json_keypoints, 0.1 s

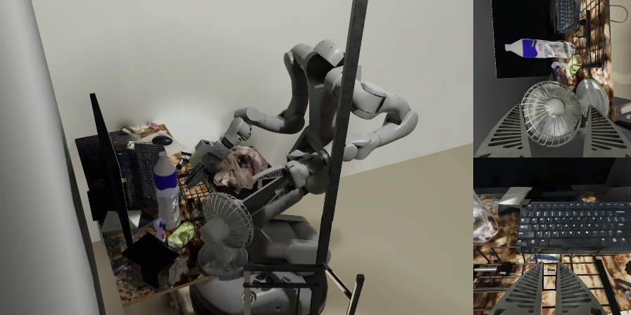R 546 -114 37, 70 -4 -71, -5 -100 0, 23. L 369 258 229, 94 -1 -34, -34 5 -94, 119. Camera 881 1421 1241, -28 -78 -56, -94 34 0
{"right": {"points": [461.6, -109.9, 122.1, 547.2, -92.8, 37.0, 544.9, -135.8, 36.9]}, "left": {"points": [256.0, 258.6, 269.6, 345.1, 260.8, 163.5, 392.4, 254.5, 293.7]}}

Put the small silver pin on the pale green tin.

{"right": {"points": [466.4, -111.4, 114.9, 552.1, -94.8, 29.8, 549.8, -137.4, 29.9]}}
